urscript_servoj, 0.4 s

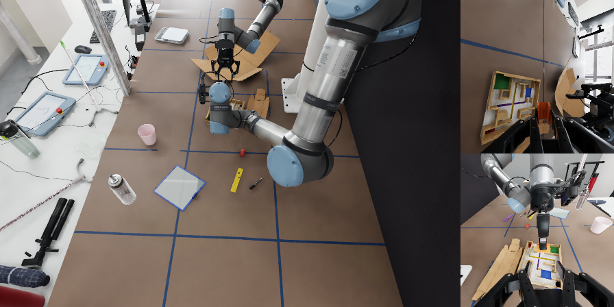R joints 32 -47 78 -31 120 1, 435 85 164, 0 71 -71, 100 0 0, 62. L joints -41 -112 -85 -164 -130 -89, 437 157 136, -1 -71 -70, 0 -70 71, 28. Camera 372 1111 1020, 2 -57 -82, -100 -3 -1
servoj([0.5515, -0.8126, 1.3589, -0.5483, 2.1022, 0.0093]) # right
rq_move(76) # right
servoj([-0.7133, -1.9630, -1.4827, -2.8570, -2.2696, -1.5605]) # left
rq_move(174) # left

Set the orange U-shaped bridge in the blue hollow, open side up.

servoj([0.5663, -0.8546, 1.3969, -0.5473, 2.1149, 0.0090]) # right
rq_move(74) # right
rq_move(254) # left
